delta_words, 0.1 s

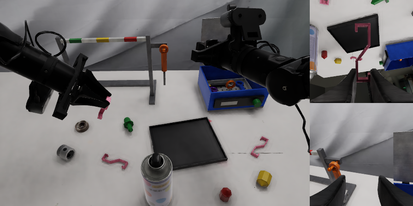R 117 242 454, -37 22 90, 92 19 34, 39. L -129 293 336, 71 70 7, 4 -13 99, 18. Camera 480, -3 68 73, 100 5 0

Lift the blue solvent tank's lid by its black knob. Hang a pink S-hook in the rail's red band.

R left 21 down 6 near 25 tipaway 2 tipleft 2 close 6 L right 21 up 10 away 19 tipnear 3 ccw 3 tipright 6 close 14
